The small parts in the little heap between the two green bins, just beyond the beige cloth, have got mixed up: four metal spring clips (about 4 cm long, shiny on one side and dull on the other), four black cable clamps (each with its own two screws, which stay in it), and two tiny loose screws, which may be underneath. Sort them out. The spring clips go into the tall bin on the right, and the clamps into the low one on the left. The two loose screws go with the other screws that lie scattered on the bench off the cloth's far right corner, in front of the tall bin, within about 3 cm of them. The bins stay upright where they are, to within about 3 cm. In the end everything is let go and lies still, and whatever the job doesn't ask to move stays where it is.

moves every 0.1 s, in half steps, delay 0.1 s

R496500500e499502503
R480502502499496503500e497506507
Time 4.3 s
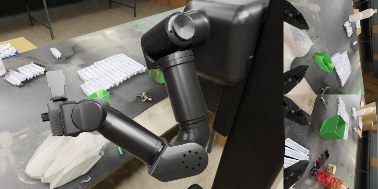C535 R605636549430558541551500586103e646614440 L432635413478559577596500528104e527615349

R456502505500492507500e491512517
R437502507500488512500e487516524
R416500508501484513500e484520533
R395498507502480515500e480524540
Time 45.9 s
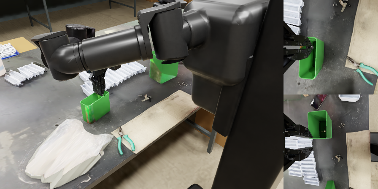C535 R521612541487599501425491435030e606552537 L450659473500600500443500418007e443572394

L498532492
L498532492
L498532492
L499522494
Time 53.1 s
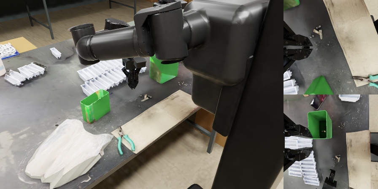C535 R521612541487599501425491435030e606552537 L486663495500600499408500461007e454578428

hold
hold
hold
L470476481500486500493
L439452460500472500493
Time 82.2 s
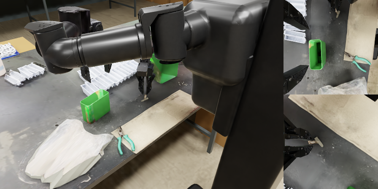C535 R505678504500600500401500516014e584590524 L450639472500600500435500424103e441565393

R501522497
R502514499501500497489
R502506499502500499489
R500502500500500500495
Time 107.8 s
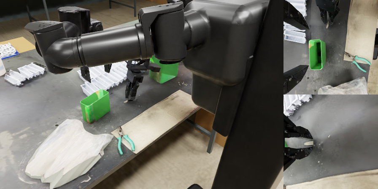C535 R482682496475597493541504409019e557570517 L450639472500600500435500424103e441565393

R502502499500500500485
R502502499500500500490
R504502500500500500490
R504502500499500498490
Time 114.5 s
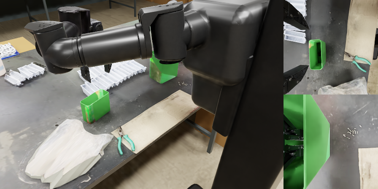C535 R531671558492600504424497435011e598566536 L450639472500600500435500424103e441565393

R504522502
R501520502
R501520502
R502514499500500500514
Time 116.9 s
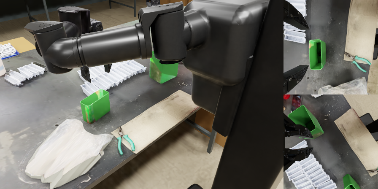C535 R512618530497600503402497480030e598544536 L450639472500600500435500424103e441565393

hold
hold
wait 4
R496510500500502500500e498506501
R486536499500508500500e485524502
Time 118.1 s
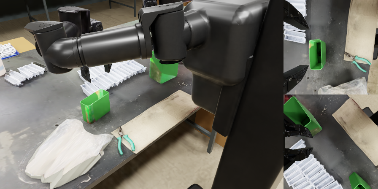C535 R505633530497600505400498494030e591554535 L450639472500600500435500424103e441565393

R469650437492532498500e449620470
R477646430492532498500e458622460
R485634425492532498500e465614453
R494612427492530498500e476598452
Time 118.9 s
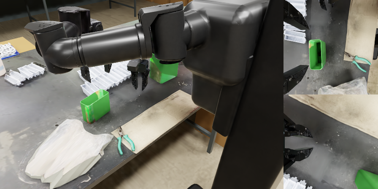C535 R498676511500600500405500531030e578589523 L450639472500600500435500424103e441565393

hold
hold
hold
R499510494500500500482
R497522488500500500482
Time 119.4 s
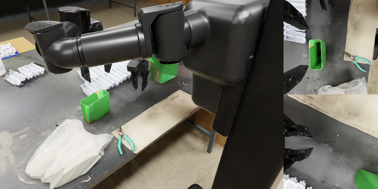C535 R497676510500600500405500531029e578590522 L450639472500600500435500424103e441565393

R497528483500500500486
R498528485500500500495
R499518491
R501520495
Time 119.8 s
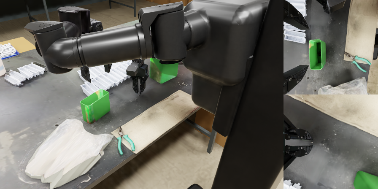C535 R496680508499600500405499532013e577592520 L450639472500600500435500424103e441565393

R501526497
R502518496499498498487
R502508499499498498487
R500502500500500500492
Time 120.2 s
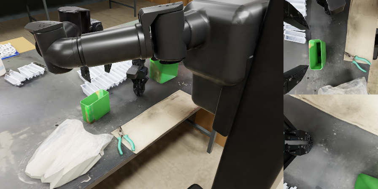C535 R497684508500600500405500531005e576594519 L450639472500600500435500424103e441565393

hold
hold
hold
R508478502500496500498
R515454505500490500498
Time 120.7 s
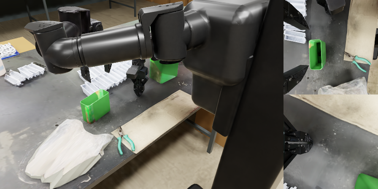C535 R497683508500600500405500531002e577593520 L450639472500600500435500424103e441565393

R535446519500478500498
R551450528501468502498
R563454535503464501498
R562454533502464499498
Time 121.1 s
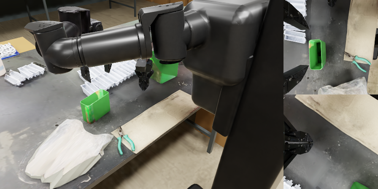C535 R505674510500600499401500514002e586587527 L450639472500600500435500424103e441565393

R562452533502464499498
R562452533501464502498
R562454530501464502498
R561454531502466499498
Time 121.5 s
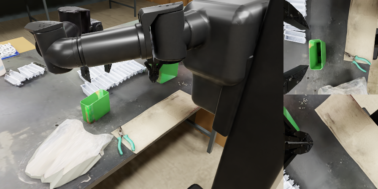C535 R518665516500600499401500486002e599579533 L450639472500600500435500424103e441565393

R561454531502466499498
R562452533501464502498
R562454533500464500498
R559454532502466499498
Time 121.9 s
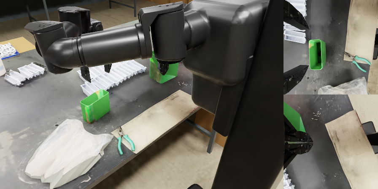C535 R530656521500600499408500460002e611571535 L450639472500600500435500424103e441565393

R559454532503466501498
R561454531501466502498
R534470522501482502498
R508488514
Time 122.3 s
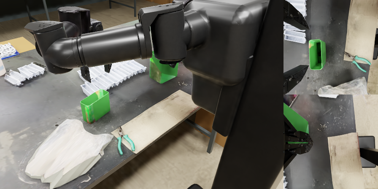C535 R542648526500600499421500439002e620564535 L450639472500600500435500424103e441565393

R498496504
R499496503
R499496503
R499496503
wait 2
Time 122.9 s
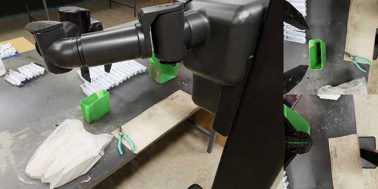C535 R543647527500600500421500439002e621564535 L450639472500600500435500424103e441565393

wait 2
R502516508e502506499
R515554533500500504499e510522494
R543600556e525540487
R578624561e534546482
R595620546498504492499e532542483
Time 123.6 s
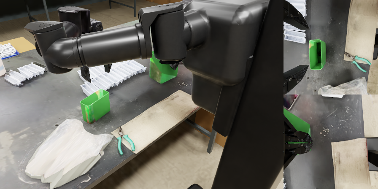C535 R547660536496600501422498438002e624568534 L450639472500600500435500424103e441565393

R578584526498502492499e522528487
R538538505e510512494
R510510501
hold
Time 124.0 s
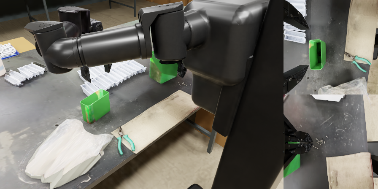C535 R559673541500600500421500439002e628573532 L450639472500600500435500424103e441565393

hold
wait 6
R504510491
R504520484
R504524479
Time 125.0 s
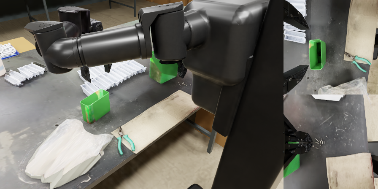C535 R559675540500600501421500439002e628573531 L450639472500600500435500424103e441565393

R504524479
R504522479
R503522477
R501520486
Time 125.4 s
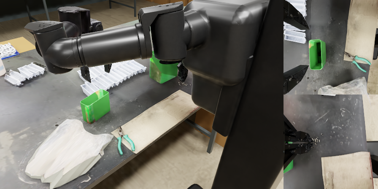C535 R560680536500600501421500439002e628575531 L450639472500600500435500424103e441565393

R500520493
R499512498500502500514
R500504500499502498508
R500500500500500500505
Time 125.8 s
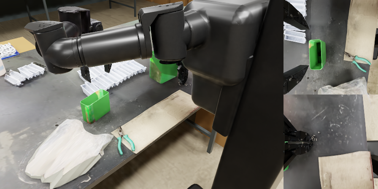C535 R560683535500600500421500439006e628577530 L450639472500600500435500424103e441565393

hold
hold
hold
R500470500500500500540
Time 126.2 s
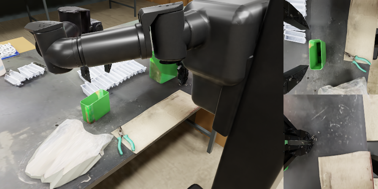C535 R560683535500600500421500439009e628576530 L450639472500600500435500424103e441565393

R502442499500500500540
R505418492501500502533
R513408483501500502515
R515408479501500502506
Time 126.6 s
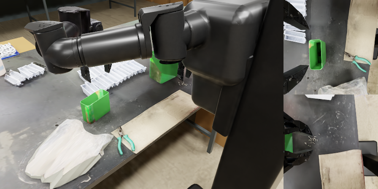C535 R562671532501600499421500439048e632572530 L450639472500600500435500424103e441565393

R515412482
R507448491
R498482501
R498498501
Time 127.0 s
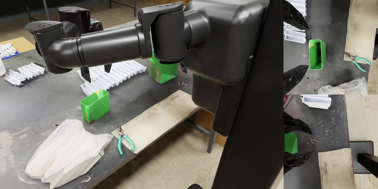C535 R565658529500600499421500439051e639567528 L450639472500600500435500424103e441565393

R499498503
R499498503
hold
hold
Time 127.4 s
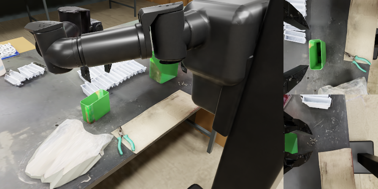C535 R565658529500600499421500439051e639567528 L450639472500600500435500424103e441565393

hold
hold
hold
hold
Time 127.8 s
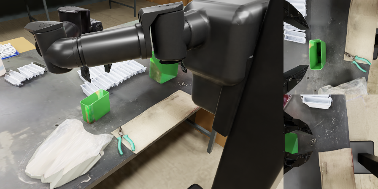C535 R565658529500600500421500439051e639567528 L450639472500600500435500424103e441565393

hold
hold
hold
hold
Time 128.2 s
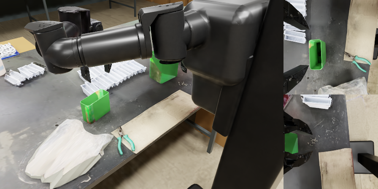C535 R565658529500600500421500439051e639567528 L450639472500600500435500424103e441565393

done
